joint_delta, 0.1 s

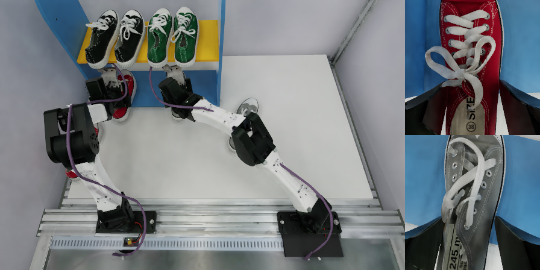R joints 49 155 136 -15 32 18, 505 154 53, 85 18 -49, 22 -97 2, 66. L joints 14 112 61 18 12 9, 496 396 55, 84 -1 -54, -1 -100 0, 66. Camera -111 24 859, 47 3 -88, 0 -100 -3

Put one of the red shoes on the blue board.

R485540592443475481459 L489533568474485486459
